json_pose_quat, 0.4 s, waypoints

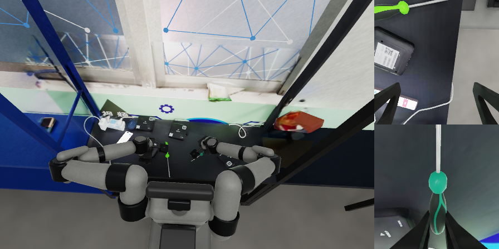R 402 -141 62, 13 -16 -98, 79 61 1, 17. L 297 192 178, -2 2 -100, -100 -3 2, 89. Camera -136 -12 1221, 52 0 -85, 5 -100 2
{"right": {"position": [0.402, -0.141, 0.062], "rotation": [0.095, 0.440, 0.892, -0.042], "gripper": 0.017}, "left": {"position": [0.297, 0.192, 0.178], "rotation": [0.001, 0.718, -0.696, -0.015], "gripper": 0.089}}

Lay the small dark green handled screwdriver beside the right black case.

{"right": {"position": [0.398, -0.157, 0.025], "rotation": [0.101, 0.421, 0.901, -0.041], "gripper": 0.003}, "left": {"position": [0.299, 0.193, 0.179]}}
